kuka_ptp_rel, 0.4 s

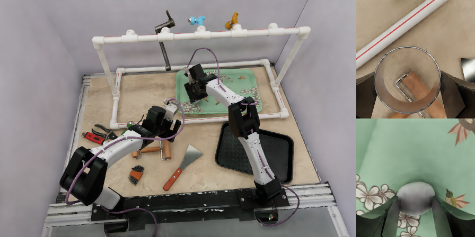R joints 24 144 125 -41 1 1, 530 -79 20, 46 18 -87, 37 -93 0, 42. L joints -36 87 51 -7 0 1, 319 75 97, 59 -42 -69, -59 -81 -1, 80. Camera -155 42 971, 51 -2 -86, -7 -100 -2

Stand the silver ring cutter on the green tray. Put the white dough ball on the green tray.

R: PTP_REL {A1 0.05, A2 0.33, A3 0.71, A4 -0.58, A5 0.38, A6 -0.19}
R: GRIP(61.6)
L: PTP_REL {A1 0.09, A2 -0.12, A3 -0.15, A4 0.05, A5 -0.02, A6 0.06}
L: GRIP(73.6)
